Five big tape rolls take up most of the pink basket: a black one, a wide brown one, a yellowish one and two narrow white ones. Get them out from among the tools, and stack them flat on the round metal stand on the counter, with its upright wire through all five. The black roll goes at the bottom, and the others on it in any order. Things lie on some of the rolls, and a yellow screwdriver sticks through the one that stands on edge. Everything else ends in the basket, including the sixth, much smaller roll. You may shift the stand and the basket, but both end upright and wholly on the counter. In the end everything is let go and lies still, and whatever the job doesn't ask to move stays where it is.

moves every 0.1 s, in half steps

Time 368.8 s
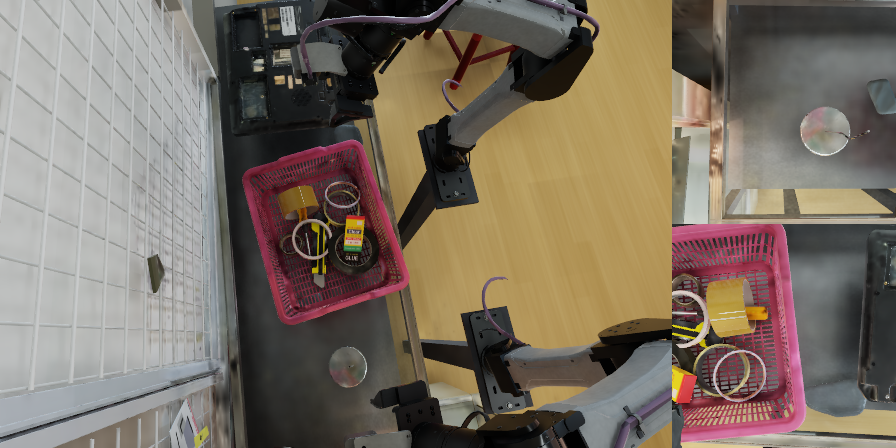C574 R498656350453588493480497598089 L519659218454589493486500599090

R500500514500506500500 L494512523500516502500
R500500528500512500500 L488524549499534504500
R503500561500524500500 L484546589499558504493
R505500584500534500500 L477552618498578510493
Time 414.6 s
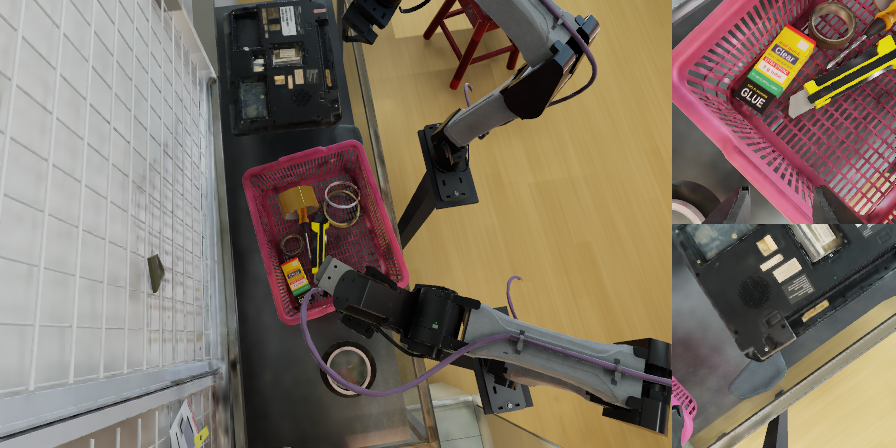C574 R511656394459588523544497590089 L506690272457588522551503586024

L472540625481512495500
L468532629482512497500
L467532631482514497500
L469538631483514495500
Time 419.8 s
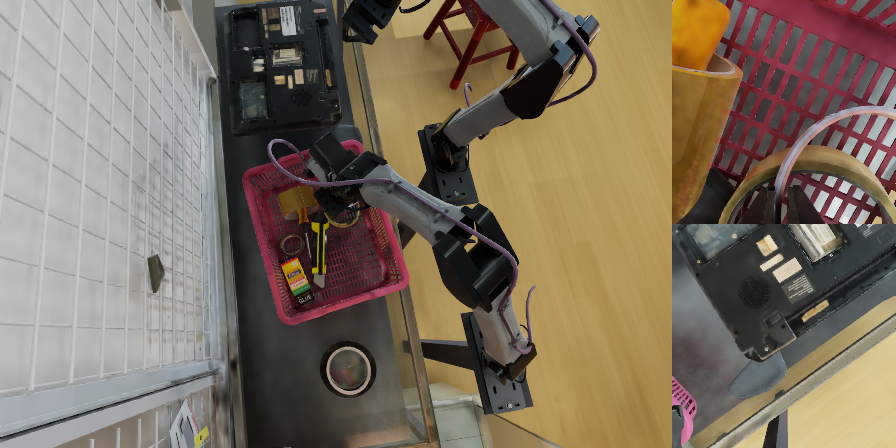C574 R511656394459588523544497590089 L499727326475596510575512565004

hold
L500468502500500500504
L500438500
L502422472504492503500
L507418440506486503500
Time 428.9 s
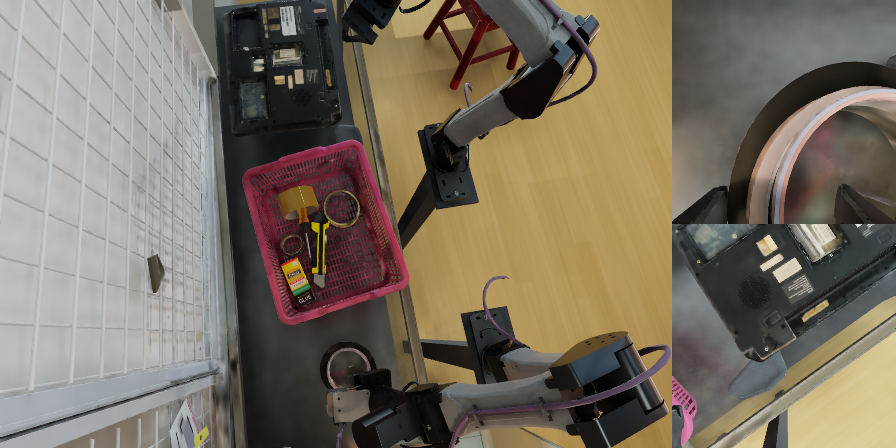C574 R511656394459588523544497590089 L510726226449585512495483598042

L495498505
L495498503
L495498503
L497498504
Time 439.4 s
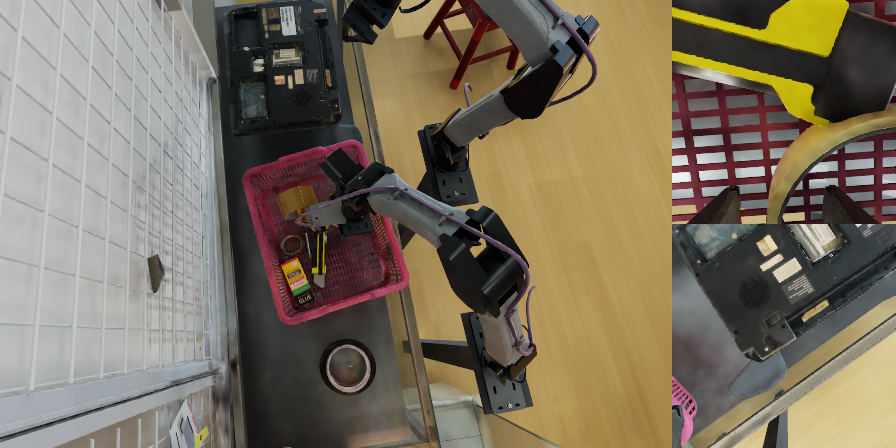C574 R511656394459588523544497590089 L509732314481598495478501598023

L500500498500500498468
L500500498498500500487
L500500500498500500492
L500500500498500500492
L498498498498500500492
L500470500
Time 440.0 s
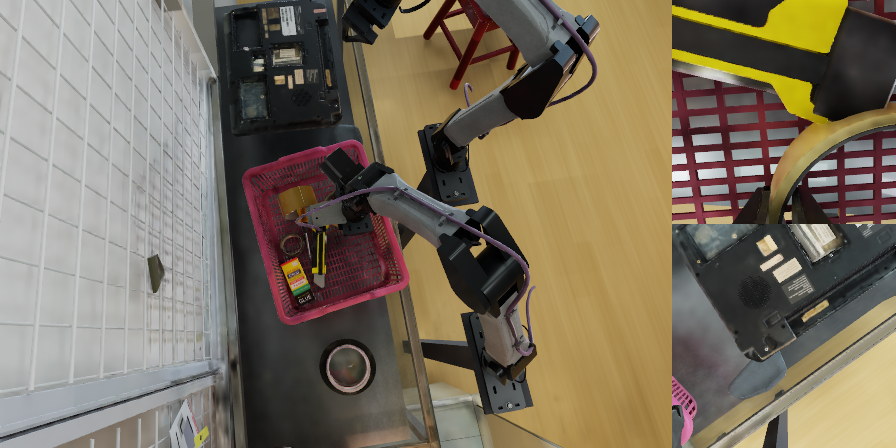C574 R511656394459588523544497590089 L509732314481598495478501598008

L502442502
L503418494502498502493
L502402486
L508388447505490505493
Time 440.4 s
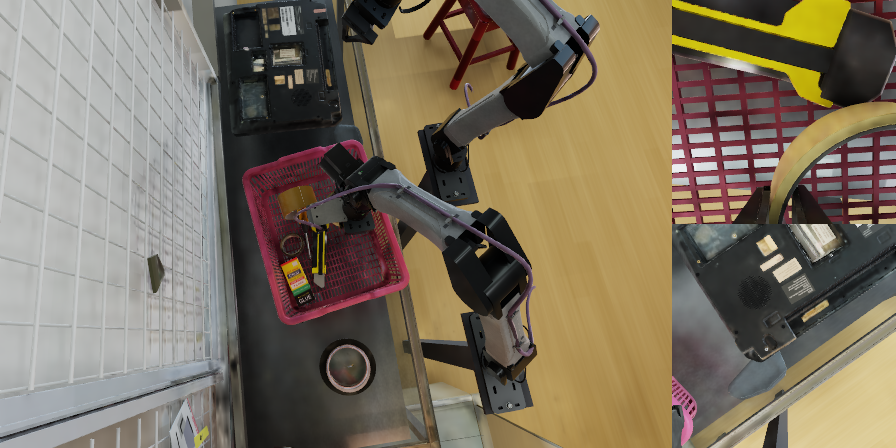C574 R511656394459588523544497590089 L510726313483598493478504598008

L507374416511484508493
L506372387513478510493
L508382370511476510493
L510394372511476508493
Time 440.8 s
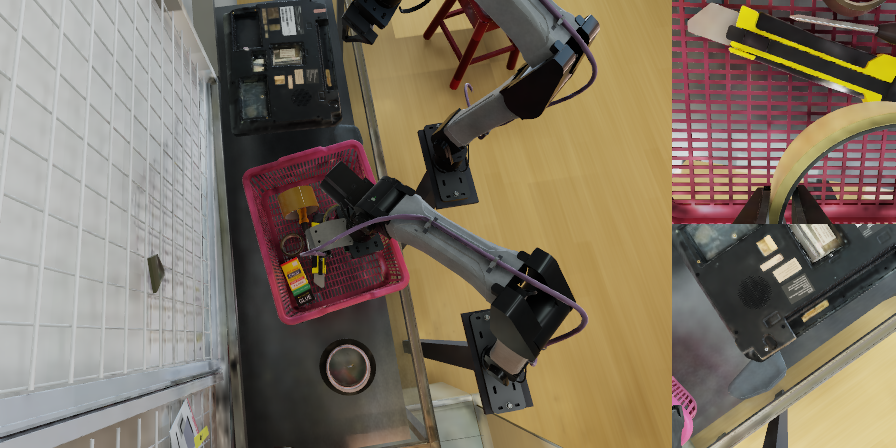C574 R511656394459588523544497590089 L510708297480598495467498594008

L516404375509480506493
L519408369509480506493
L522414362509482506493
L525420354507484505493
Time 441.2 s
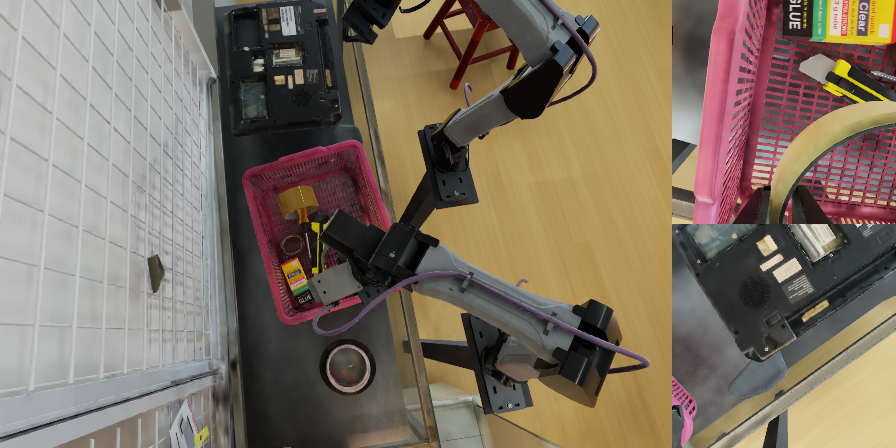C574 R511656394459588523544497590089 L512695275478597497453492588008

L528428350507484505493
L528434350507486505493
L530438351507488505493
L529442357507490505493
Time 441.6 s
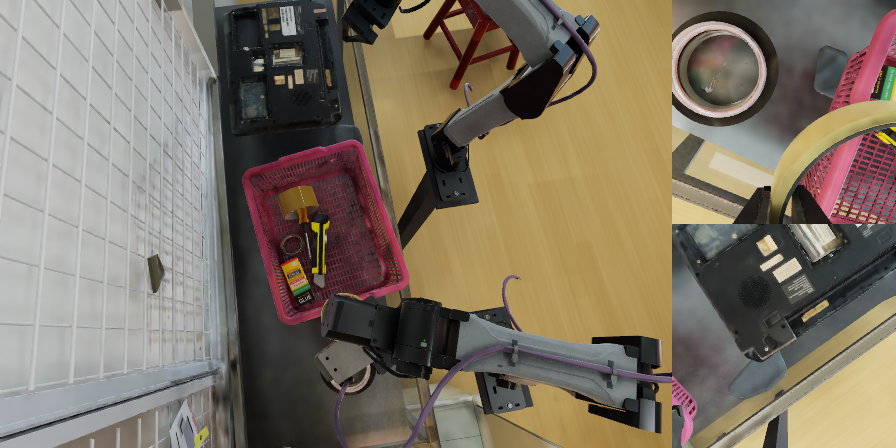C574 R511656394459588523544497590089 L514685249476597497440488579008

L528446363507494507493
L520464386509496509493
L511476407508496513493
L505500452506500513493
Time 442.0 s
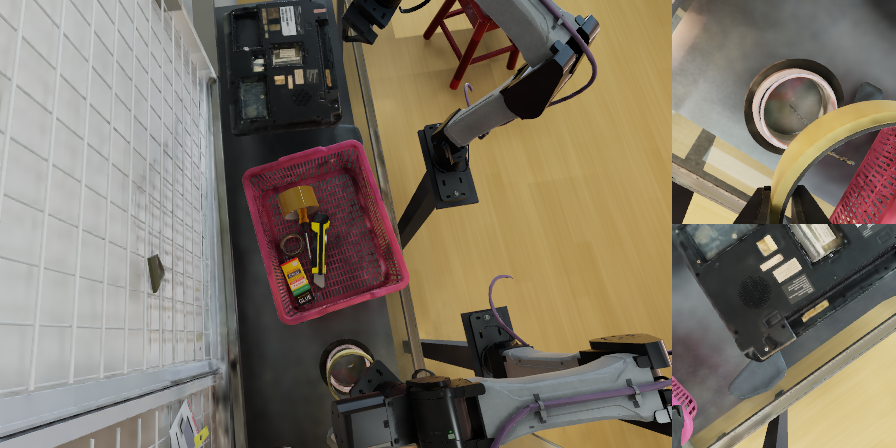C574 R511656394459588523544497590089 L517683228477597497430486570008

L500520486506502513493
L497516506504504513493
L489498506501504516493
L484480501499504518493
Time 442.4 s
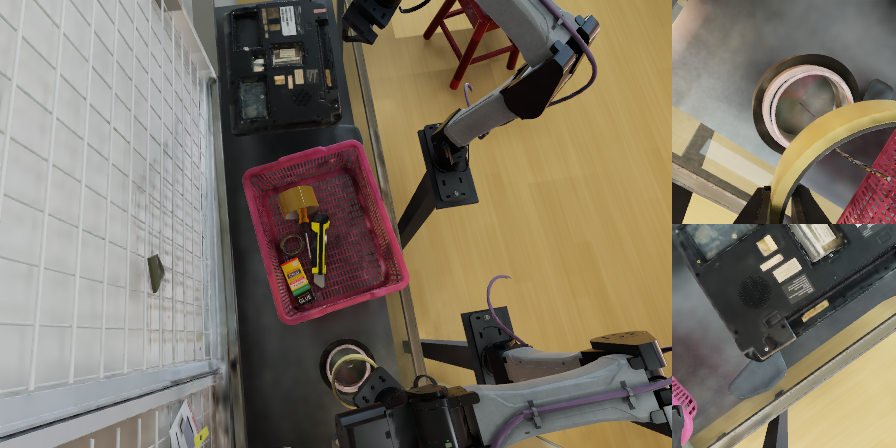C574 R511656394459588523544497590089 L519687227478598500430484570008

L486478502497504518493
L490480502498504514493
L491480503498504514493
L494484501498504512493
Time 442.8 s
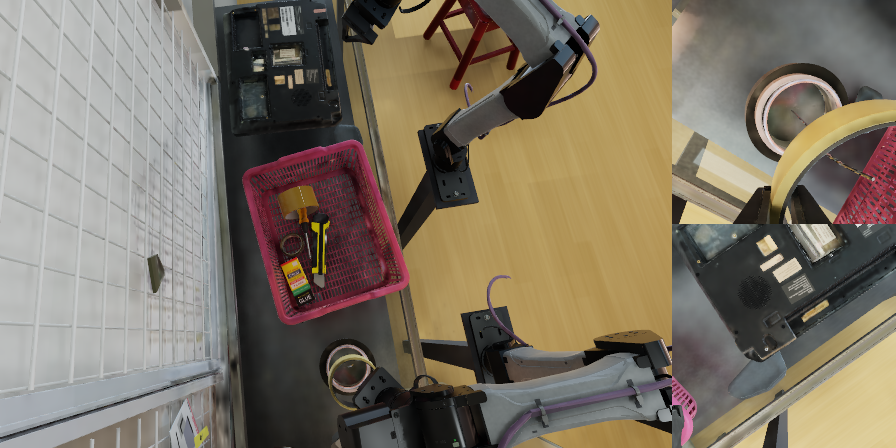C574 R511656394459588523544497590089 L518685227473596499431482570008

L496492501499504506493
hold
hold
hold
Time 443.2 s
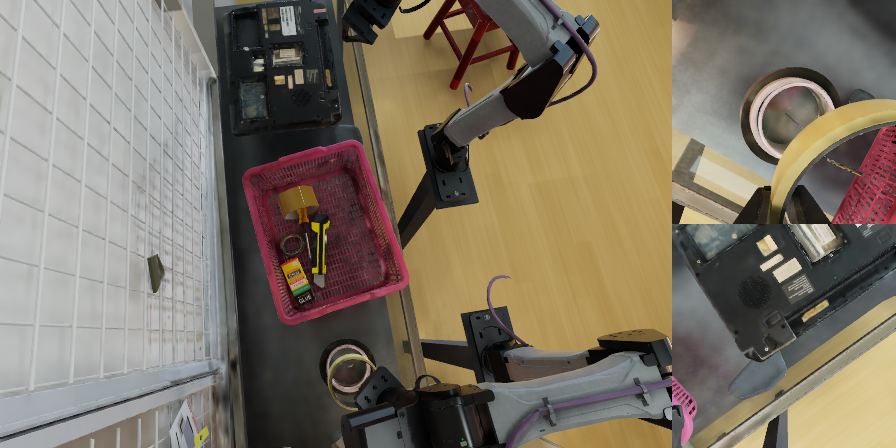C574 R511656394459588523544497590089 L517685227471596499433480571008

hold
L490522502499498506493
L479540505498498512493
L477572504498496512493
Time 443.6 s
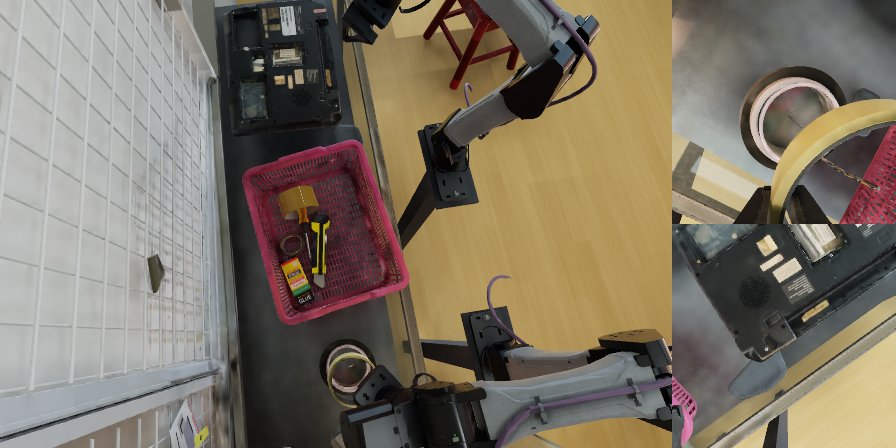C574 R511656394459588523544497590089 L517691228472596500433480572008

L473584502498496514493
L476592498498496514493
L476596496498496514493
L476580498498496512493
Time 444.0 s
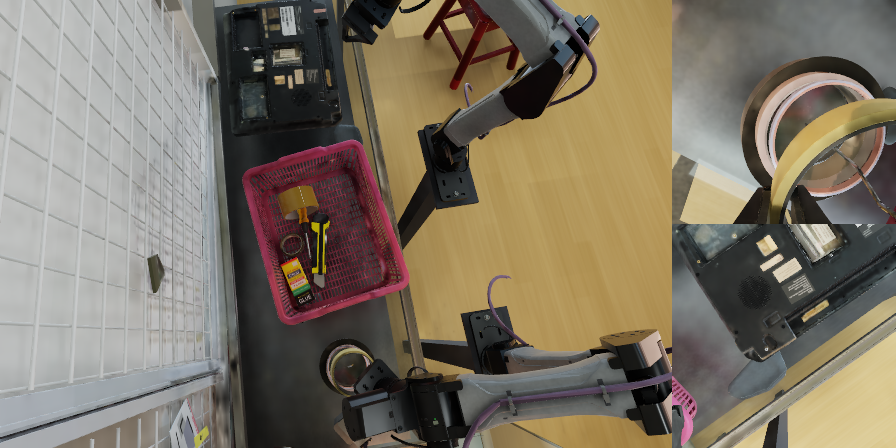C574 R511656394459588523544497590089 L518708229471596500434480572007

L476566500498496510493
L473544502499496508493
L479532503499494506493
L486522500500494502493
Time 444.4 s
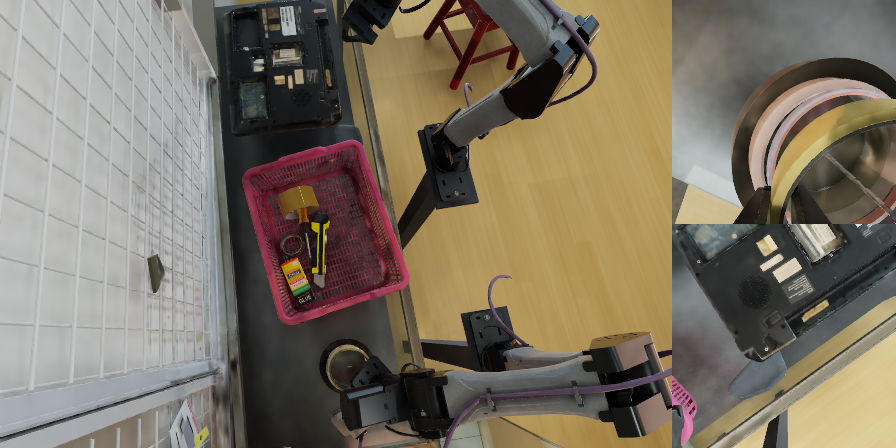C574 R511656394459588523544497590089 L516716230470595500434479572007

L494520499
L498514498
L500510498
L500506498
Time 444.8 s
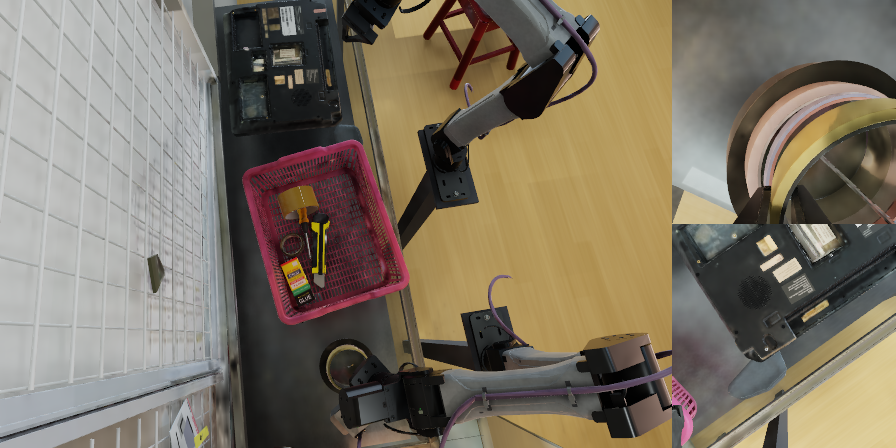C574 R511656394459588523544497590089 L516718230469595500434478572007

L500506498
L503506496
L503504496
L503502496500498498526
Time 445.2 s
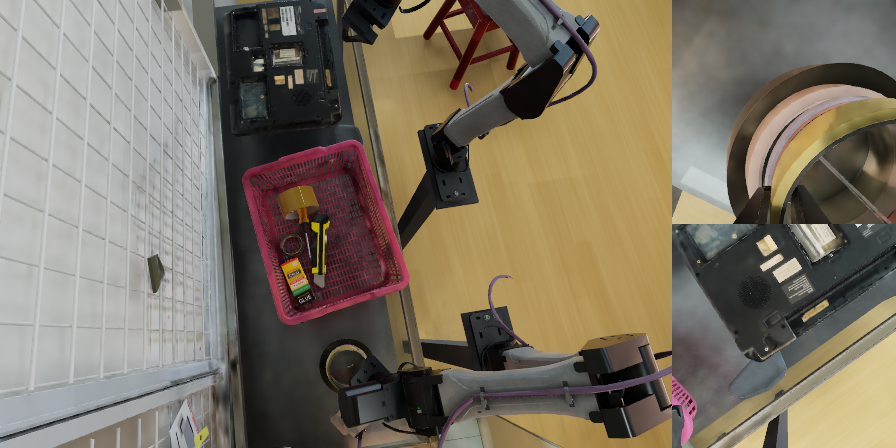C574 R511656394459588523544497590089 L516718230469595500433479571010

L500500498500500500526
L500500498500500500520
hold
hold
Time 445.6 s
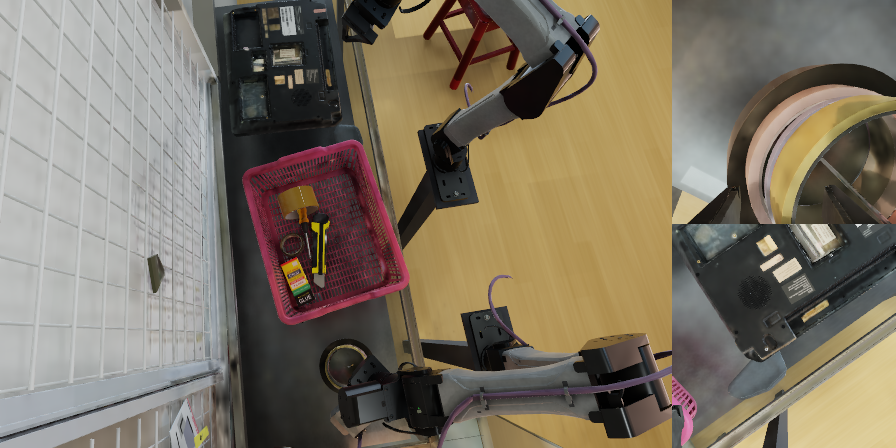C574 R511656394459588523544497590089 L516719230469595500433479571032

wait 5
L502472502
L502444502
L500412500500506500500
L496388499499512504500
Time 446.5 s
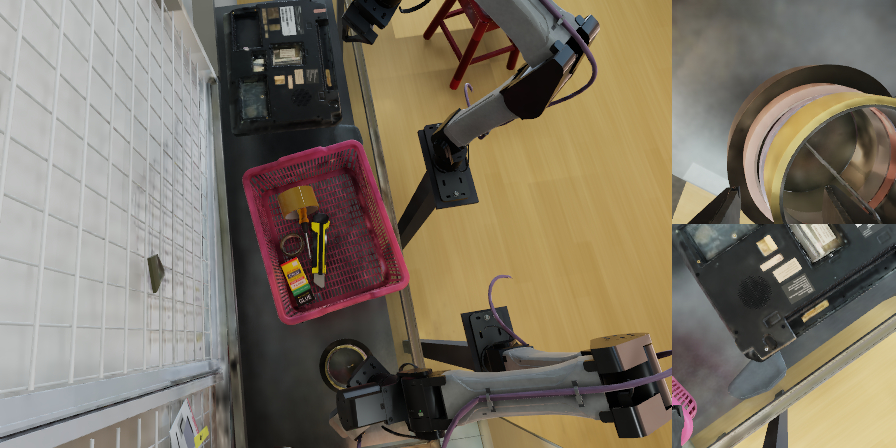C574 R511656394459588523544497590089 L515712230470595500433479571032

L504372503499528504500
L517366505500540500500
L523360508498550498500
L526356514498556498500
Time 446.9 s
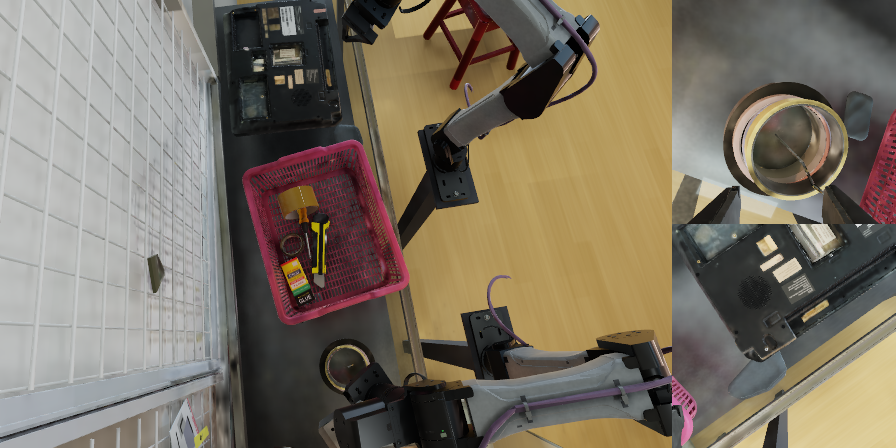C574 R511656394459588523544497590089 L512690228465594502447478582032

L520382542498570500500
L512414565500582498500
L497480599500592498500
L480522624500598502500
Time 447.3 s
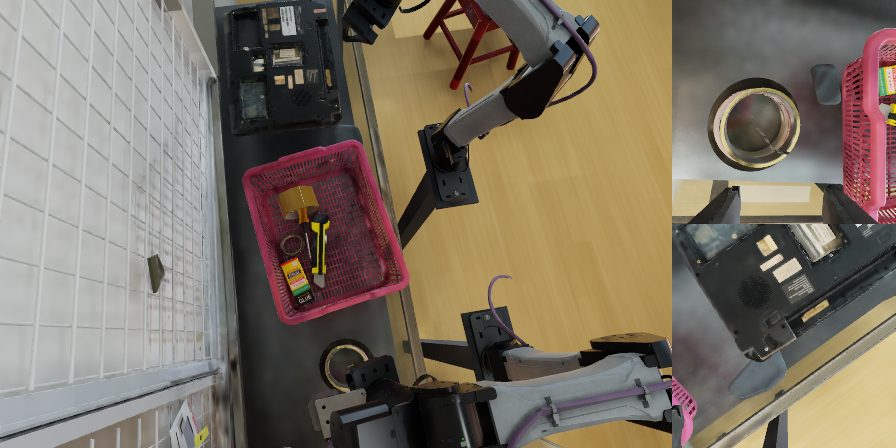C574 R511656394459588523544497590089 L511677236466593513481479596032

L468548641498600510500
L456558641499596518500
L444562637502594525500
L436558636505592531500
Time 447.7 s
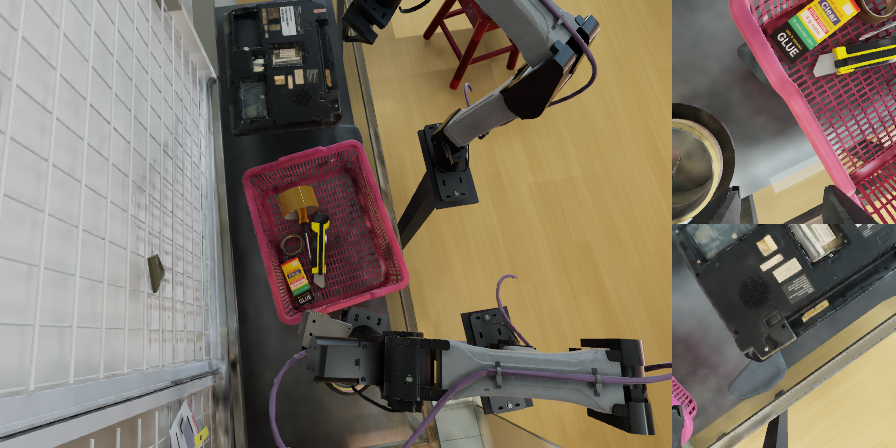C574 R511656394459588523544497590089 L506689258475593528529480594032

L434556637507590533500
L433552641509590536500
L435552644510590538500
L437552644512592538500
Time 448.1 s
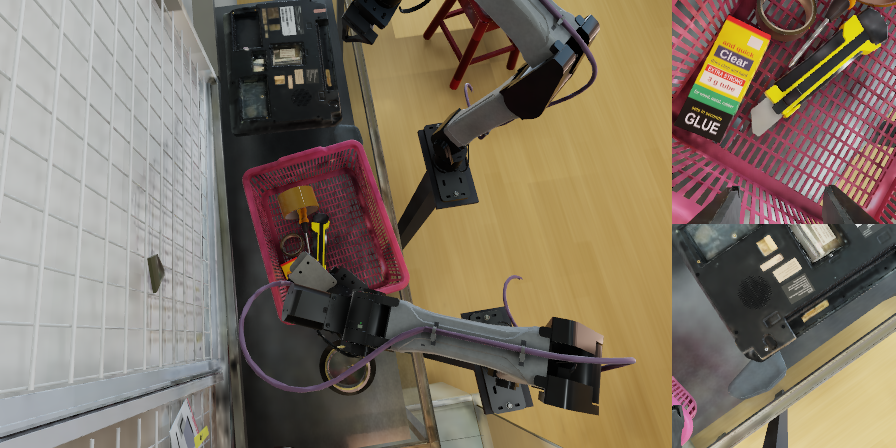C574 R511656394459588523544497590089 L498702278481590539569484571032

L435546642514590541500
L433538641516586541500
L440530626516576539500
L448528613517568535500
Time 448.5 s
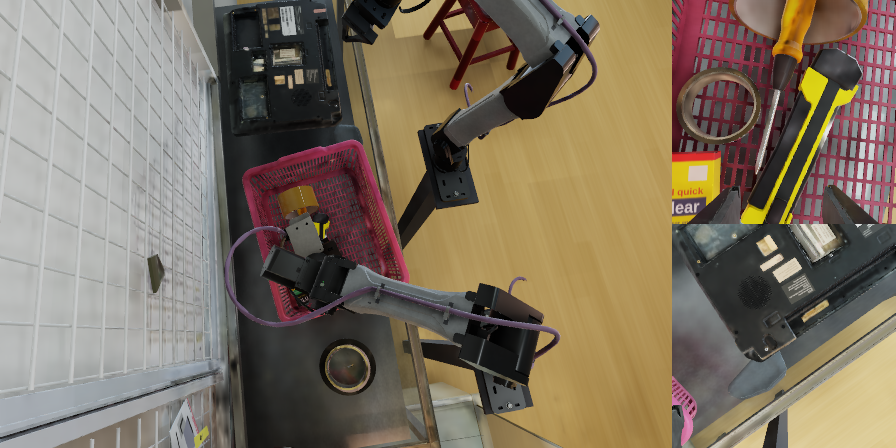C574 R511656394459588523544497590089 L490714297487586549592492538032

L462518585516554527500
L471512568515542523500
L483496544512528516500
L489486533511518510500
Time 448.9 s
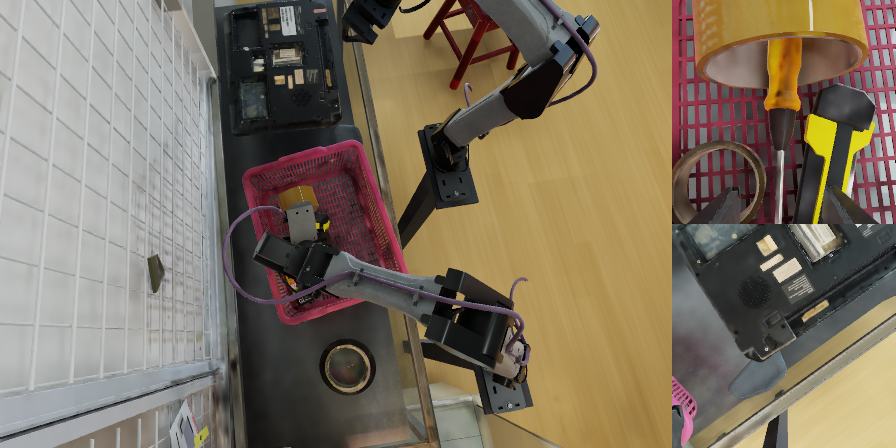C574 R511656394459588523544497590089 L486719304490584553598499521032

L492480523511512508500
L493482519509510506500
L497486518510508504500
L497488518510506502500
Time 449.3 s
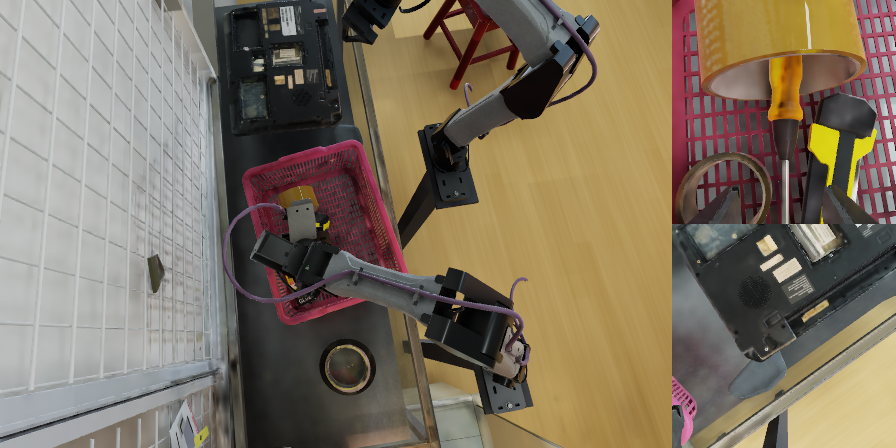C574 R511656394459588523544497590089 L485718305489583555598501518032

L498490516508506501500
L498492512506504501500
L499496506
hold
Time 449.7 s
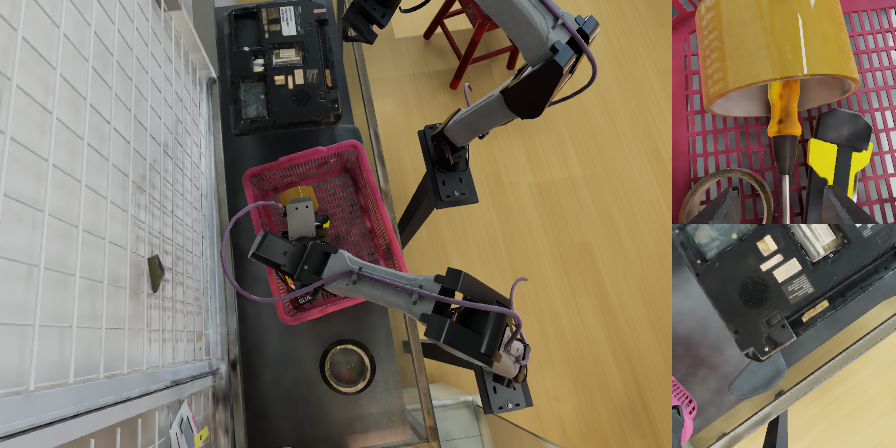C574 R511656394459588523544497590089 L485717307490581557599501516032

hold
hold
hold
L494516511500498502500
L488530524500496502500
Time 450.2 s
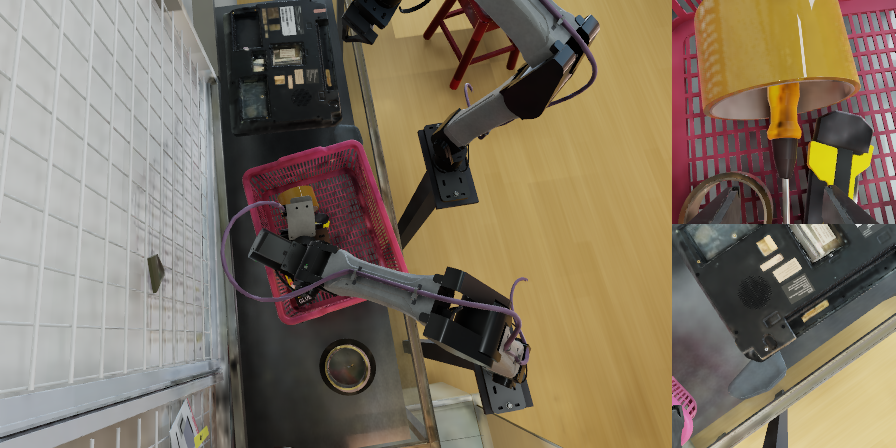C574 R511656394459588523544497590089 L484718308490581558599501516032

L488544535500496502496
L490552537498494500500
L488542526498492500500
L485530518498492502500
